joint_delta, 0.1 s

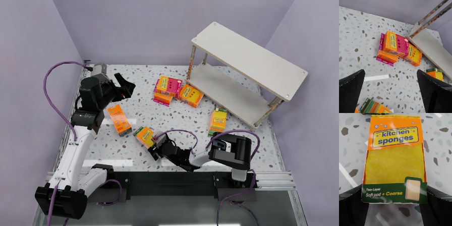R joints 75 109 36 48 24 10, 176 91 33, 61 68 -40, 75 -66 1, 67. L joints -7 59 57 -16 13 -28, 337 209 310, 89 -34 -29, -16 -85 50, 87. Camera -139 44 962, 47 -3 -88, -1 -100 3

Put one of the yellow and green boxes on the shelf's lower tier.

R493411523379512512495 L509548539442470491500
